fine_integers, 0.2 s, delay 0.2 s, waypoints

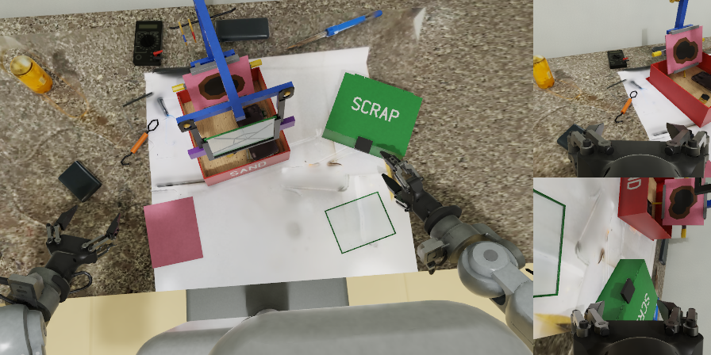R 370 -277 108, 78 37 -50, 45 21 87, 77. L 298 329 174, 79 -21 -58, -26 -97 1, 89. Camera 129 1 1044, 24 -2 -97, -7 -100 0
36969,-27658,10770,12556,19715,11354,7660,29843,32928,17444,26611,-3404,13739,8940

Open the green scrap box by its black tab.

40082,-26073,8075,12594,19658,11333,4341,29843,32928,17444,26612,-3404,13739,8940
